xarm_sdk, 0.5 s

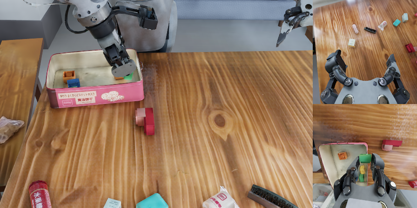R 327 -36 101, -4 40 -91, 100 10 0, 33. L 457 343 215, 78 -22 -59, -29 -96 -2, 121. Camera 992 -11 524, -78 6 -63, 6 100 1
right.set_servo_cartesian([326.9, -35.8, 101.1, 179.9, -23.9, 95.5])
right.set_gripper_position(234)
left.set_servo_cartesian([457.4, 342.9, 214.9, -177.9, -53.6, -18.4])
left.set_gripper_position(850)

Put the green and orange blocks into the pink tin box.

right.set_servo_cartesian([276.2, -39.8, 74.3, 180.5, -35.5, 95.0])
right.set_gripper_position(127)
